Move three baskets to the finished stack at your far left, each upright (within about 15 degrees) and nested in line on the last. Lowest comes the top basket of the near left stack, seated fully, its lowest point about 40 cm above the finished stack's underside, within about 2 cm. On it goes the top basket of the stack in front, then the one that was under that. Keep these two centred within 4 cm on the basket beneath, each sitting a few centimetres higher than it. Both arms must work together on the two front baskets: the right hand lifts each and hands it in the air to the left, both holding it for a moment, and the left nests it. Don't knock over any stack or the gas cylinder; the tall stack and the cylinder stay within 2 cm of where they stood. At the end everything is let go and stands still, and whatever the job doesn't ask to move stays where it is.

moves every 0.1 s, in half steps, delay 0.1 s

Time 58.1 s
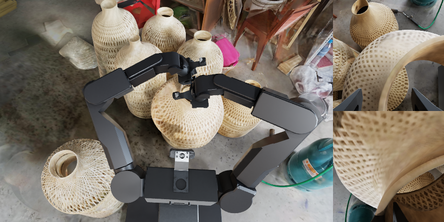C560 R532688370499597522496478597007e596629319 L534681398563575517505519402049e435652356

L510524497
L508524497
L506520497
L501514496
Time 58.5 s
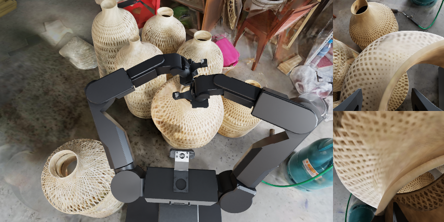C560 R532688370499597522496478597007e596629319 L536683398563575517505519402049e436653357

L499510496
L499510496
L499510496
L499510496
L500508498
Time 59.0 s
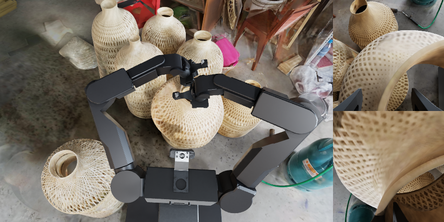C560 R532688370499597522496478597007e596629319 L536684398563576517504519402049e436653357

L500504498
hold
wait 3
L500502500502500502460
L498502500502500502460
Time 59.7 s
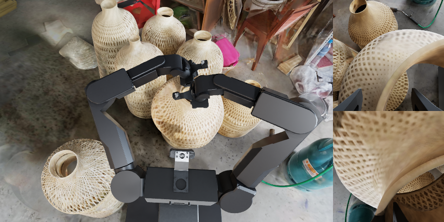C560 R532688370500597522496478597007e596629319 L537684398563576517504519402043e437653357

L495498507502498500464
L493496507500498498481
L493494509500498498482
L493494507500500498483
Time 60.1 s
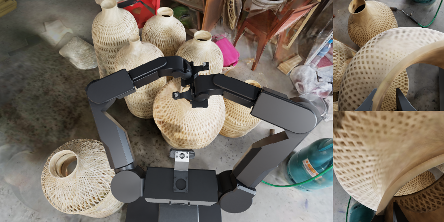C560 R532689371500598522497478597008e596629320 L537685397562576517503520402018e437653357

L495496507500500498483
L495496507
L495496507
L495496507
L495496507
L495496507
L495496507
L495496507
L495496507
L495496507
L495496507
L495496507
L495496507
L495496507
R502500500500500500540 L495496507
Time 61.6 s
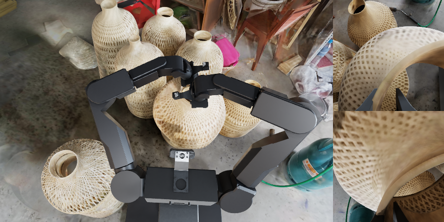C560 R531688371500597522496478597008e596629320 L537685397562576517502520402018e437653357

R502500500500500500540 L495496507
R504502501500502500539 L497496506500496498486
R504504501500502500518 L504494499500498498488
R504504501498502500506 L505494495500502500489
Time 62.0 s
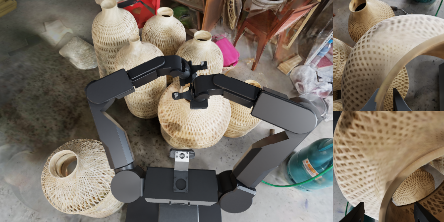C560 R531688370499597523495477597052e596629319 L536686398562576517504519402012e436653357

R504504499 L505496495500502500489
R502502500 L506496497
L504496497
R503474494 L504496497
